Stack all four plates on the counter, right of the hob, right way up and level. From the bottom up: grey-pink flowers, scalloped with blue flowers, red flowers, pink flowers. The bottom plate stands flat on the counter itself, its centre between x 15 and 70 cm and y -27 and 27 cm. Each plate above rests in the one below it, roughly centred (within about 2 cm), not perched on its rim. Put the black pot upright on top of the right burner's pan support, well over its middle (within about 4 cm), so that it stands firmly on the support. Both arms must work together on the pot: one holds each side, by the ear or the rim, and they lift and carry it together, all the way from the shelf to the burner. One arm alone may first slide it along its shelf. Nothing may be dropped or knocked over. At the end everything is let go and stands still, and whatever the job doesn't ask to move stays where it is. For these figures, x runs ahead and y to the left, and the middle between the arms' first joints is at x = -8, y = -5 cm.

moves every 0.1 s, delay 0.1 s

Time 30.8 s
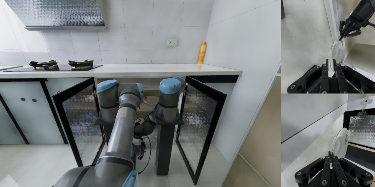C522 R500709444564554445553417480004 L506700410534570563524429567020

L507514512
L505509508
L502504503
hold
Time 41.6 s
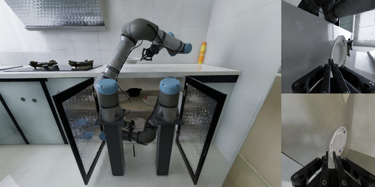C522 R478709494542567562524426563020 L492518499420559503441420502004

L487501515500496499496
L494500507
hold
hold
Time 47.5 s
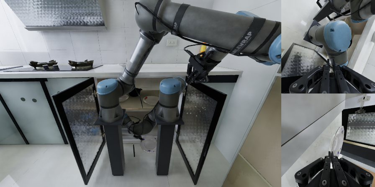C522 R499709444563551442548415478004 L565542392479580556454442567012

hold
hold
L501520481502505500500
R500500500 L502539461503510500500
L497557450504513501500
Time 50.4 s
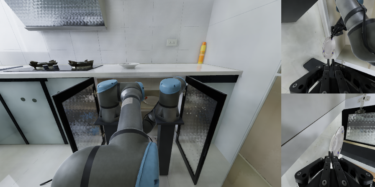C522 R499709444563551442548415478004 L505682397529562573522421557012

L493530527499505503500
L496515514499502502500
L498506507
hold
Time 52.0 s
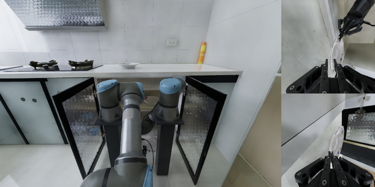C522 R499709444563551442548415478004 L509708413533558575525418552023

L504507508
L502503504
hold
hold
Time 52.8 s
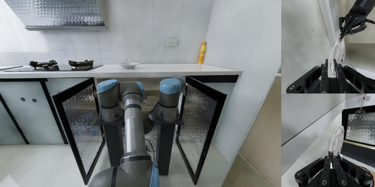C522 R499709444563551442548415478004 L510709415533558575525418552007

L500500500500500500493
L500500500500500500495
L500500500500500500495
L500500500500500500495
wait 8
R500500500500500500516
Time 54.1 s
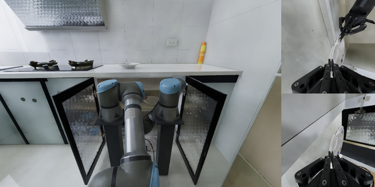C522 R499709444563551442548415478004 L510709415533558575525418552005

R500501500500500500516
R500500500500500500516
hold
hold
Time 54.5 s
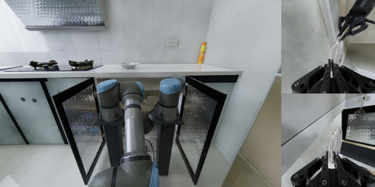C522 R499709444563551442548415478020 L510709415533558575525419552004

hold
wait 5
L507506493
L514512487
L521509488497498493495
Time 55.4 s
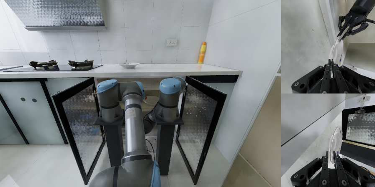C522 R499709444563551442548415478020 L512711413532558575525418552004

L523501494494496487495
L520487501488490478495
L515479504484486475495
L504476498479480475495
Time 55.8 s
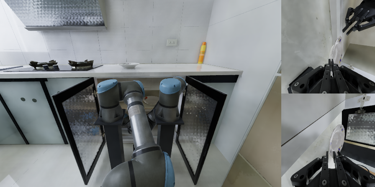C522 R499709444563551442548415478020 L519708413538558572501422562004

L496480489477478478495
R503500512507501498500 L481493475478472482495
R507500525513503495500 L472503467480469486495
R511501545524505492500 L465503451489470491495
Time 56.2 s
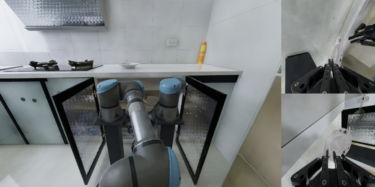C522 R500709448564553445546416472020 L514704406531567567460445573004

R512501556530507491500 L466495440497475494495
R510503564537506492500 L473478434507482497495
R508503564539505493500 L480468436510487497495
R505504561541503495500 L489455440514491498495
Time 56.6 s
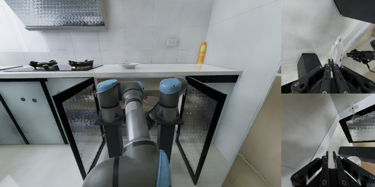C522 R504710469567566466535432436020 L504698385516563576440445558004

R504504557541502497500 L492452442515493498495
R503503552541501499500 L496446446515495499495
R503502550540501501500 L497444448515496499495
R501498548541502503500 L500440452514497499495
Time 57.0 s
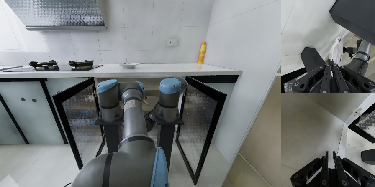C522 R505711489567574501533472410020 L502679365511547588435437542004

R500494547541503505500 L502439454514496499495
R499488546540504506500 L506436458512494500495
R498483546539505508500 L509436460511492501495
R497477546539506509500 L513435462510491502495
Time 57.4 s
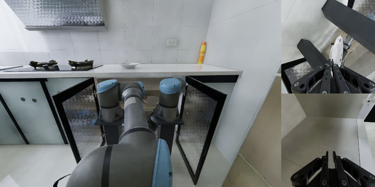C522 R504707506562570536529522407020 L505656350504531595433430526004

R496473545539507511500 L515435463510491502495
R496468544539508512500 L516433466510492502495
R497465543538508514500 L515432468510494502495
R499463539538509514500 L516430474510497502495
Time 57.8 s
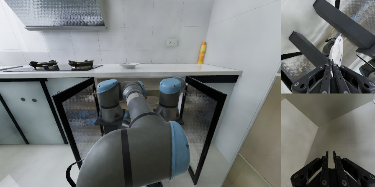C522 R502698520557558559515563424020 L510635339495520598433426511004

R501462537538508515500 L518429478509499503495
R503464531538508514500 L522428485506501503495
R505465528539507514500 L524428489504501504495
R509470519539506512500 L525428495501501503495
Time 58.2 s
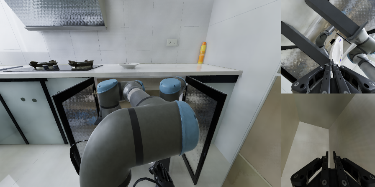C522 R503683534555532577492594467020 L518607331494509599436423503004

R510472515540506511500 L524428498500502503495
R512476506539506510500 L525428502499502503495
R513479501540506510500 L525428503500503504495
R513480494539506509500 L527429507500503504495
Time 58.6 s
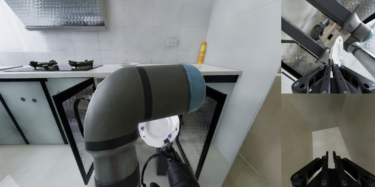C522 R507674537558500581477596516020 L527581332495508600440420504004

R514481490539508509500 L527430509499503504495
R514482484538508509500 L528431515498502504495
R514483481539509509500 L527432519498501505495
R512486475538509508500 L527436530497500505495
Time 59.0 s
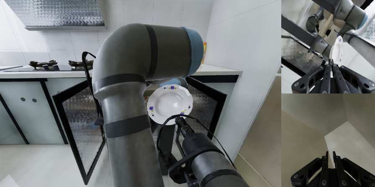C522 R512668532567471568470573561020 L537556336498509600445417507004

R512487472538510509500 L526440537497498506495
R510490466538509509500 L523447547494495505495
R510490463539509510500 L521451552493493505495
R505495475525505506500 L512471536495495503495
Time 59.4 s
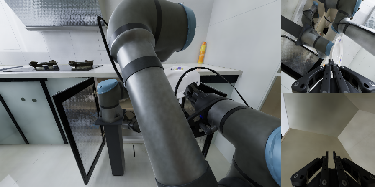C522 R516664521579453540473532591020 L545536352492515599450414509004

R502497490511502503500 L505487516
hold
hold
hold
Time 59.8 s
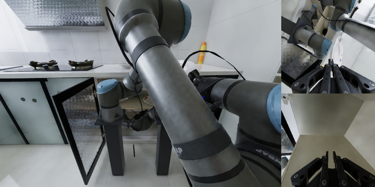C522 R517664518581452535473523594020 L547532356490516598451413510004

R501498483514503503500 L504488524496496501495
R502497465529505506500 L507475548492491503495
R500499449540506508500 L508469569488486503495
R498501446540506507500 L504474570488485503495
R494505444540505506500 L500481572488484502495
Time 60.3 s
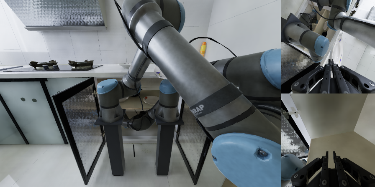C522 R517663503587451509479481596020 L548523376476527593452413513004

R493508442540505504500 L496484572488483501495
R489510441541504502500 L491487573488482501495
R488511440541504502500 L488488573488481501495
R485514440541504500500 L483489572489481501495
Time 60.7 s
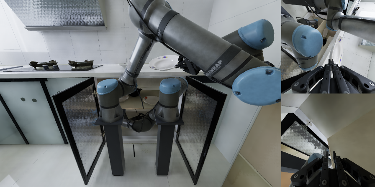C522 R514666482589459480487435575020 L545518403456539581451414515004

R483516441540505499500 L481490571489480500495
R479518443540507496500 L476491570490481500495
R477519445539508496500 L474491569490481500495
R472521447539508494500 L470491568491482500495
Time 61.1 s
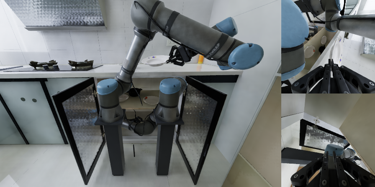C522 R507672461586474455489407534020 L537515428438548562448416513004

R469522448539509493500 L469492567491482500495
R465522452535507491500 L466493566491483500495
R463522456532506491500 L464493565492483500495
R471518465522499495500 L461493564493484499495
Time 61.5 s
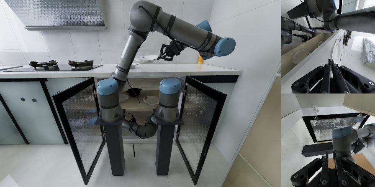C522 R495679443579491440482402491020 L524512452426553541446417511004

R481515472514494500500 L461493563494485499495
R490510480506490504500 L460495563493485499495
R492507485503489504500 L459496562494485499495
R493503489502490504500 L457497562494485498495
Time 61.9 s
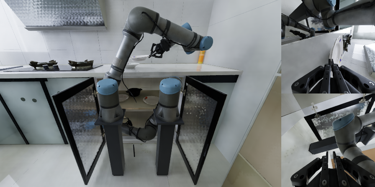C522 R489683434585501447486404476020 L509510475421557521443418507004

R493502491502490504500 L457499561494486498495
R492498492502491505500 L458501557495487497495
R491494493502492505500 L459504552496489497495
R493489495501494504500 L467504540498492497495
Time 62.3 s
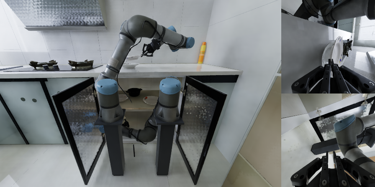C522 R486683431590507457494404473020 L493510495421561504439421502004

R496485496501496503500 L474505531498494497495
R500483498 L487503515499497498495
R502482498 L494502507
R504482498499500499500
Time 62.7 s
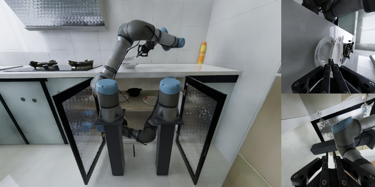C522 R485677430591510460498404472020 L486511502422563499437422500004

R505482498499500498500
R505482497499500497500
R505483497499500497500
R505482497499500497500
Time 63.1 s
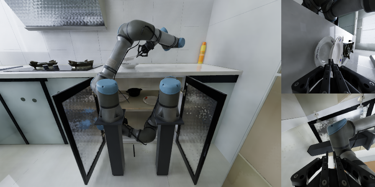C522 R487670430592506460495404473020 L486511503422563499437422500004

R505482498498500496500
R505482498498500496500
R505482497498500496500
R504482497499501496500
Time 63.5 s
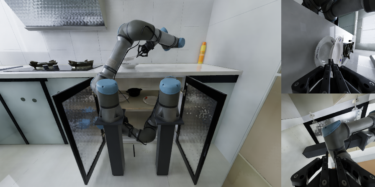C522 R489663429592501460490404475020 L486511503422563499437422500004

R504482497499501496500
R504482498499501496500
R505481498498500496500
R505478498498500495500
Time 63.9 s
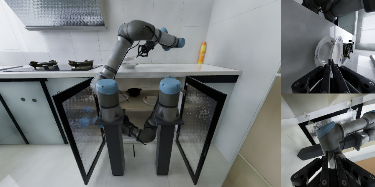C522 R490656428591495460485404476020 L486511503422563499437422500004

R505476498498500494500
R505472497498501493500
R505469497498501493500
R503479498499500495500
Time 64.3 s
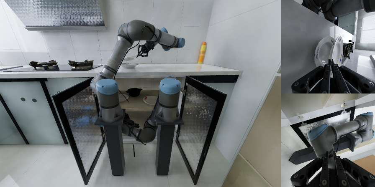C522 R492648427591488460478405478020 L486511503422563499437422500004

R501491499
hold
hold
hold
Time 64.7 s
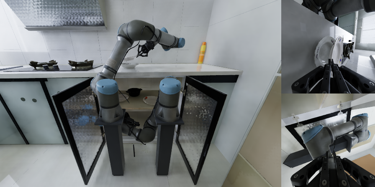C522 R493644427590485460475406479020 L486511503422563499437422500004

R502486499499501497500
R504472498498501493500
R506461498497501490500
R506460498497501489500
R506459498497501489500
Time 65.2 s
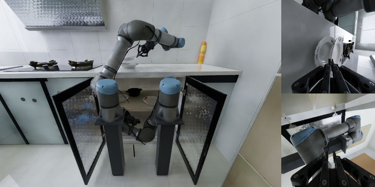C522 R495633426588474460464408482020 L486511503422563499437422500004

R505457498497501488500
R504456498497501488500
R504454499498501487500
R503453499498500486500
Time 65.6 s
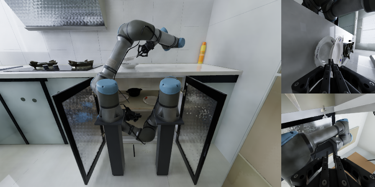C522 R496617426582459460450414485020 L486511503422563499437422500004

R502451499498500485500
R499450498498500485500
R498449497499500484500
R496451496500500484500
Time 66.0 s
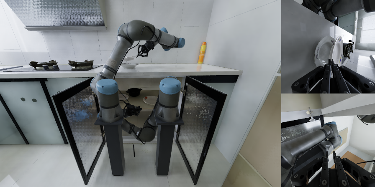C522 R496599425573443461435426487020 L486511503422563499437422500004

R495453495501500485500
R494458494502500487500
R494461494502501487500
R496463496502501490500
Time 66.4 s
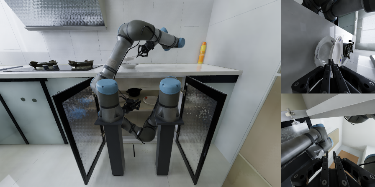C522 R494583423561432460422439485020 L486511503422563499437422500004

R499463498502501491500
R509468508501499499500
R517472516499498505500
R525483530497495513500
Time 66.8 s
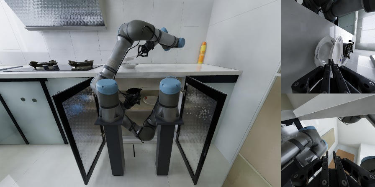C522 R496571425559430459420442484020 L486511503422563499437422500004

R527491537497493515500
R526504545497491517500
R524510546497490516500
R522519550496488516500
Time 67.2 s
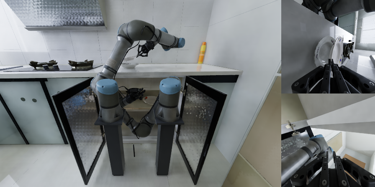C522 R505570440575442469435427480020 L486511503422563499437422500004

R522524553496487516500
R521531559496485518500
R520535562496483519500
R517539565496481520500
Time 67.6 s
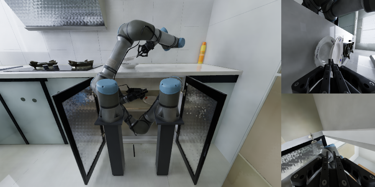C522 R512580461590459488457414474020 L486511503422563499437422500004

R513541566497481520500
R508541567498482522500
R505540567500482523500
R501538567502482525500
